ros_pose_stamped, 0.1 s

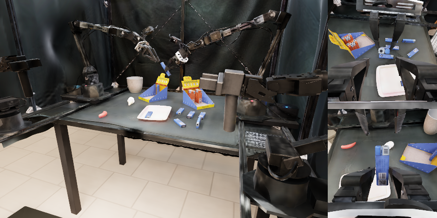R 6 -36 226, 0 81 -59, 100 -3 -5, 24. L 10 29 273, 2 -81 -59, -100 -7 6, 46. Camera -979 -378 350, 89 33 -32, 35 -94 0
right_pose: {position: {x: 0.0056, y: -0.0362, z: 0.2262}, orientation: {x: -0.648, y: -0.610, z: -0.312, w: 0.332}}
right_gripper: {position: 0.0245}
left_pose: {position: {x: 0.0104, y: 0.0287, z: 0.2733}, orientation: {x: 0.660, y: -0.598, z: 0.313, w: 0.330}}
left_gripper: {position: 0.0465}

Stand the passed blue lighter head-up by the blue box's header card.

right_pose: {position: {x: 0.0021, y: -0.0342, z: 0.2281}, orientation: {x: -0.633, y: -0.624, z: -0.321, w: 0.328}}
right_gripper: {position: 0.0000}
left_pose: {position: {x: 0.0030, y: 0.0289, z: 0.2740}, orientation: {x: 0.649, y: -0.606, z: 0.314, w: 0.336}}
left_gripper: {position: 0.0477}
